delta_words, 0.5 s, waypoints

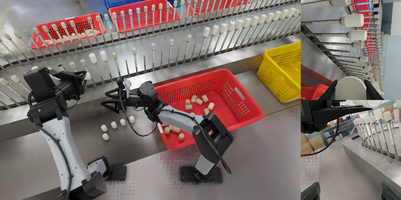R -196 563 367, -100 -8 2, 0 35 94, 65. L -274 480 418, 23 39 89, 18 -92 35, 28. Camera 874, -2 84 54, 100 2 0

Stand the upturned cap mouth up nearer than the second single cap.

R right 22 up 28 away 21 tipnear 7 ccw 6 tipleft 14 open 1 L right 30 down 2 near 44 tipaway 4 ccw 1 tipright 23 close 4
